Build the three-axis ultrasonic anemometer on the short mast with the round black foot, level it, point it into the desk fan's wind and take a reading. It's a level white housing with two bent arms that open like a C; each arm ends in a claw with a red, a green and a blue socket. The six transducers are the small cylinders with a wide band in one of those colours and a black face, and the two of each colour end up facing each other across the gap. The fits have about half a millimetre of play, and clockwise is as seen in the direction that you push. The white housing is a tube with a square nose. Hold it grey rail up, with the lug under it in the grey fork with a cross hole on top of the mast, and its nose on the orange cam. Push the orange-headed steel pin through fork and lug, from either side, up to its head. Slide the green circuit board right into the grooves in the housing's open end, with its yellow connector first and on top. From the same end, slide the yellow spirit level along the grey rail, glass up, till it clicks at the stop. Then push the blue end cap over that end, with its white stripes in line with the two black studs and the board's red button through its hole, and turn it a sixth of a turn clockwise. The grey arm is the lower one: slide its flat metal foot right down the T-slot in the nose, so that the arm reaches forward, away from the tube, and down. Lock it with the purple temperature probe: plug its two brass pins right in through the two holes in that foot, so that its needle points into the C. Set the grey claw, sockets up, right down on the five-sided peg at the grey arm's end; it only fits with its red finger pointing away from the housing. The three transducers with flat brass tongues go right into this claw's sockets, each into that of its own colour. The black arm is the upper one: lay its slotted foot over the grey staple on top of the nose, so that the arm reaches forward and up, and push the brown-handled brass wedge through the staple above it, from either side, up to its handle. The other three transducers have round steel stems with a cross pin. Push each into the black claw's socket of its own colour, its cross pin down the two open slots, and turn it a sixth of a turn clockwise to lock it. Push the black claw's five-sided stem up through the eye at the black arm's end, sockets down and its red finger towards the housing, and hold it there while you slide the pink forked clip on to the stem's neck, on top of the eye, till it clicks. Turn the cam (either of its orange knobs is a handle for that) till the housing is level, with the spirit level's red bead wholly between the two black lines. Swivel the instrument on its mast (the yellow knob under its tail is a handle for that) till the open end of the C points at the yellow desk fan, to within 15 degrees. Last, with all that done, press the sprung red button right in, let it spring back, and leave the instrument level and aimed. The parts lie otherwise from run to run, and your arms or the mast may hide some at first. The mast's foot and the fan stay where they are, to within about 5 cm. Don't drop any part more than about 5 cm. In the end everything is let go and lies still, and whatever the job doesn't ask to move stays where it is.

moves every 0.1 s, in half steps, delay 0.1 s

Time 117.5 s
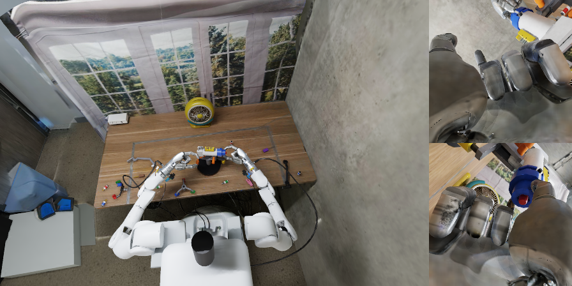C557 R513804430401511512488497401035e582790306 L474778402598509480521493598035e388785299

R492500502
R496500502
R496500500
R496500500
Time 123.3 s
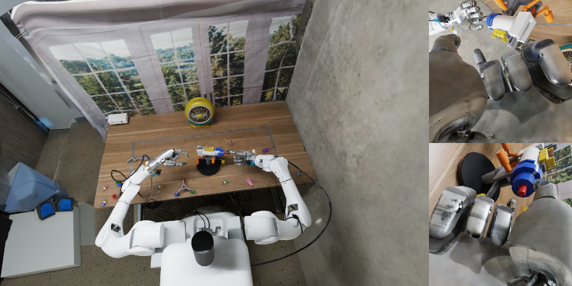C557 R519801429401510511487409461041e597774321 L457782407592536483520495598026e377774300

R507502510517494485500 L447508517507498524500
R494500504517492487500 L447508519504498526500
R492494507523490483500 L439514520504496532500
R492498504517492487500 L449506519505496524500
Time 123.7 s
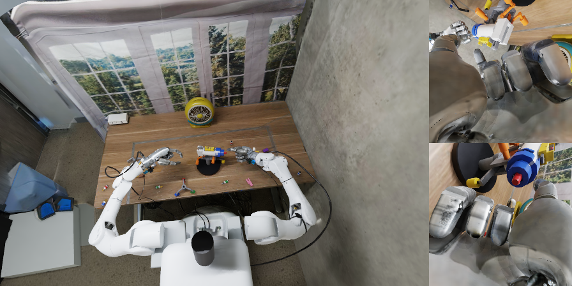C557 R520799433402518509480417447041e601770321 L446785410583554486520496598026e372767301

R486496501517492487500 L449506519507496524500
R480492505523492483500 L441518520506498532500
R482492501517494489500 L455506517505498524500
R478490497517492487500 L455504519505496524500
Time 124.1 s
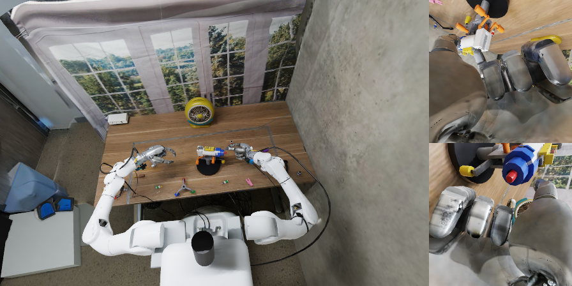C557 R517797434404526507475428435041e602768321 L436787413572569490518496598026e369761302

R476486501523492481500 L445516521506496532500
R464476496529490480500 L432518526508496539500
R460474492529488480500 L434516528508496539500
R461472486529488480500 L436518528506496538500
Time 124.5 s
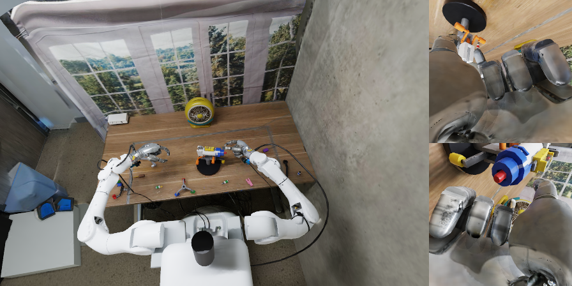C557 R513792435407537508471444423041e603766322 L425792417554584494517496598026e366755303

R463468484529490480500 L438518526506496538500e497490510
R463464478529490480500 L442520527508496539500e502500508
R464462474529488480500 L448518527508496537500
R477478481517492489500 L450520527508496537500
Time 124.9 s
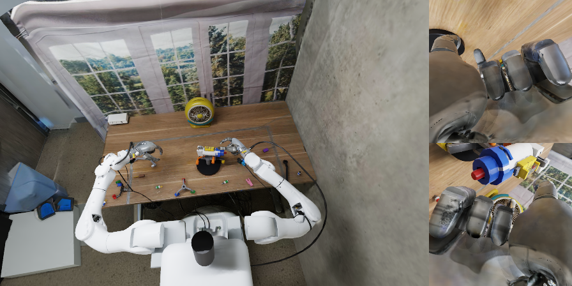C557 R506785432413547511470465411041e604764322 L412797422529596499515496599026e365752305

R491496491504498496500 L450524525508498539500
R502506498 L454530525506498538500e505510510
R500506498 L456530525506498536500e507518512
R500504498 L462530528508496535500
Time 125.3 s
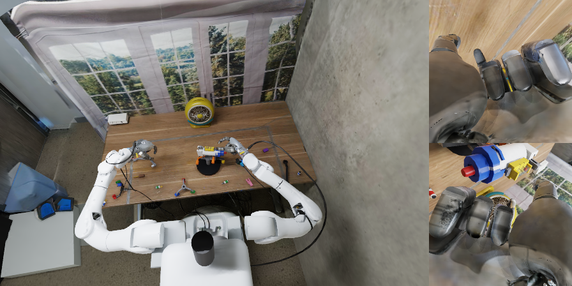C557 R504783430414550511471471409041e605763322 L401803428501600504514496599026e365751307

R500504498 L460534528508496537500
R500504498 L464540524506498536500
L464542524506498536500
L466544526506498536500
